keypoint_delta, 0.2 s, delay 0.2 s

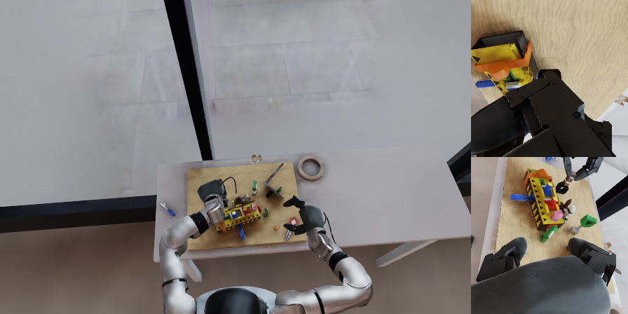R 147 1024 353, -76 59 28, -1 -44 90, 54, tips -14 43 129, -15 106 126, -47 34 57. L -66 1057 429, 50 86 6, -15 2 99, 12, tips 22 68 118, 27 88 123, 51 33 44. Camera 1173, -2 87 49, 100 2 0

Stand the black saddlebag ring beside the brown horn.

R500500500500503495500498505i500499500 L509515501500501491497501515t500500500i500500500
